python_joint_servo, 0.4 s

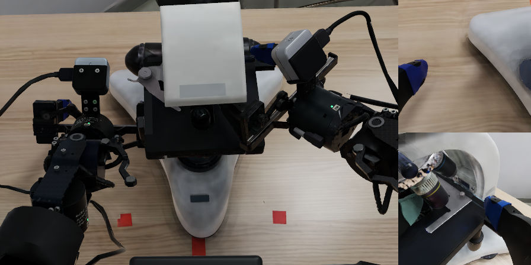R joints 37 43 -66 77 49 11 21, 388 -42 215, 66 72 -19, 74 -68 0, 69. L joints -30 -6 19 42 -16 9 9, 440 138 63, 80 -3 -59, -5 -100 -1, 99. Camera -70 9 818, 52 -1 -85, -2 -100 0
right.servo_j([0.639, 0.753, -1.152, 1.340, 0.860, 0.184, 0.374])
right.gripper.move(0.069)
left.servo_j([-0.522, -0.099, 0.326, 0.730, -0.284, 0.153, 0.163])
left.gripper.move(0.099)

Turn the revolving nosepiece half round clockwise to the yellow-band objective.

right.servo_j([0.706, 0.810, -1.159, 1.181, 0.810, 0.490, 0.499])
right.gripper.move(0.070)
left.servo_j([-0.502, -0.096, 0.333, 0.734, -0.284, 0.150, 0.194])
left.gripper.move(0.100)
